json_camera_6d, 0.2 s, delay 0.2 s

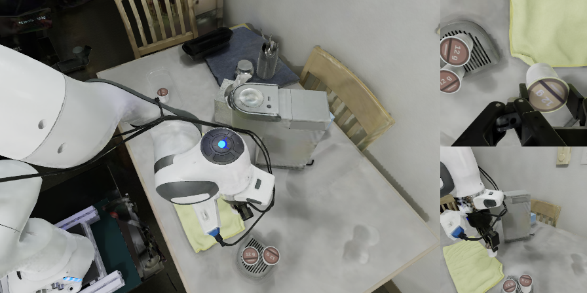R 49 152 756, 14 45 88, -41 -78 47, 46. Camera 888, 0 -52 -86
{"arm": {"position": [0.049, 0.152, 0.756], "rotation": [-0.903, 0.422, -0.078, -0.407, -0.784, 0.468], "gripper": 0.046}}

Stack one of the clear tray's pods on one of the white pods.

{"arm": {"position": [0.103, 0.205, 0.723], "rotation": [-0.967, 0.251, 0.050, -0.192, -0.841, 0.506], "gripper": 0.006}}
